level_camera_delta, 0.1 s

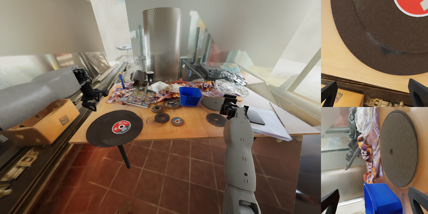R 445 400 600, 30 29 91, -8 96 -28, 88. L -422 374 549, -3 99 17, 17 17 -97, 90. Base. Camera 532, -1 58 81, 100 1 0

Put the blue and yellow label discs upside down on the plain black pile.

done
